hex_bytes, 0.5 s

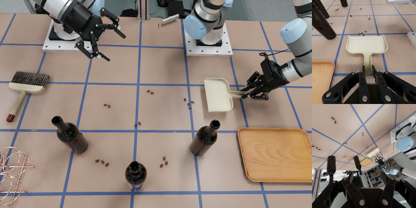R -104 479 469, 74 63 -22, 53 -34 78, 87. L 419 736 478, -57 82 0, 0 0 100, 27. Camera 801, 4 87 49, 100 -4 0

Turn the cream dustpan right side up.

9145558168C094F9BE0117FD8038067F98017F7FF7
